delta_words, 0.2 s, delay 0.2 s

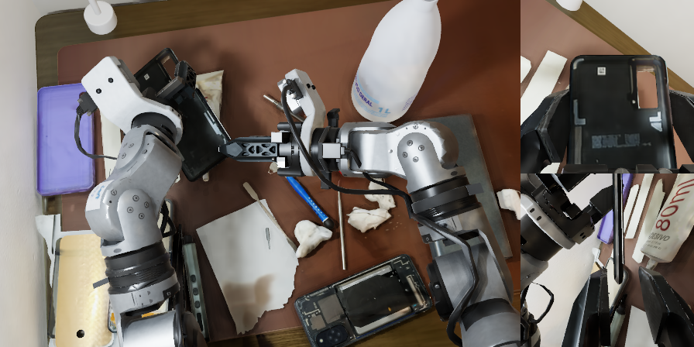R -32 622 241, -93 34 15, 37 85 37, 25. L -122 626 328, -4 54 84, 76 -53 38, 73. Camera 712, 0 95 32, 100 0 0

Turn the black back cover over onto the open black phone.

R right 37 up 32 near 10 tipleft 8 open 42 L right 14 up 19 near 6 tipaway 5 cw 3 tipright 5 close 11
